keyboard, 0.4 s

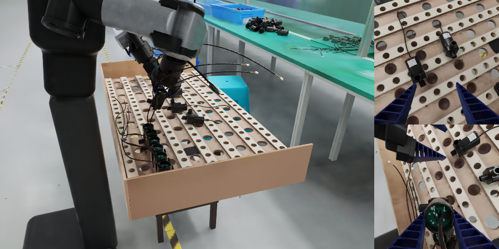R -107 481 1133, -31 80 52, 92 39 -7, 43. L -94 517 1285, 58 80 -15, -14 -9 -99, 74. Camera 666, 0 48 88, 100 0 0

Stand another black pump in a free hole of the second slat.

R> a42 f19 w5 k1 q15 l17 x43 L> d70 f27 s24 i2 q10 j17 x1
